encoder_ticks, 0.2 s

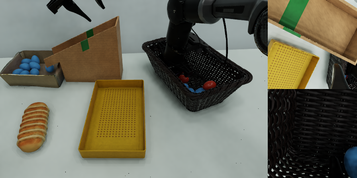R joints 20 163 -140 -1 60 80, 532 -89 31, 18 6 -98, -84 -51 -18, 37. L joints -12 130 -119 -25 62 -33, 528 122 240, 30 -44 -84, 41 -74 53, 39. Camera 29 13 416, 75 2 -66, 1 -100 -2
2280,3897,457,2037,2726,2957,37,1917,3529,691,1761,2752,1667,39

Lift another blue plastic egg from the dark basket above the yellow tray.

2281,3909,440,2038,2727,2953,36,1922,3509,729,1737,2744,1662,39
